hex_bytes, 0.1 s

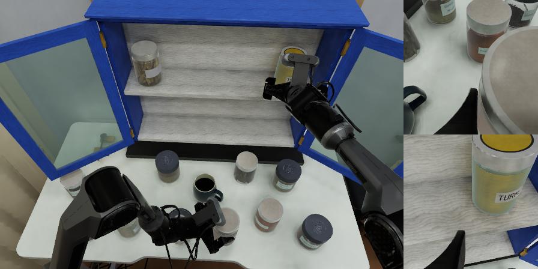R 244 502 552, 19 56 81, 97 0 -23, 99. L 71 815 296, 78 58 25, 31 -1 -95, 80. Camera 965, 0 79 62, 100 0 0

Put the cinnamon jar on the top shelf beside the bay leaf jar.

8008008008008008000088017FC804800800800526
